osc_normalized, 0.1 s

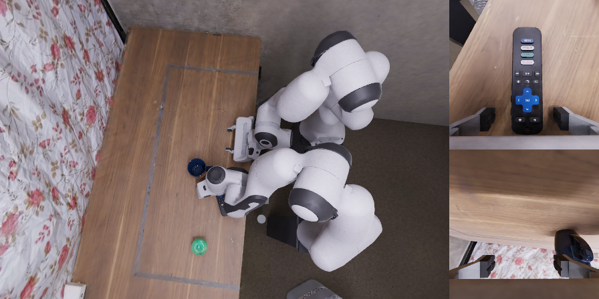R 414 -126 104, 89 -4 -46, -1 99 -10, 78. L 437 98 25, -3 9 -100, 92 40 0, 76. Camera 402 221 1252, 2 -25 -97, -100 -9 0

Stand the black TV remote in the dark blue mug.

[0.000, 0.000, 0.000, 0.000, 0.000, 0.000, -1.00, 0.000, 0.000, 0.000, 0.000, 0.000, 0.000, -0.99]
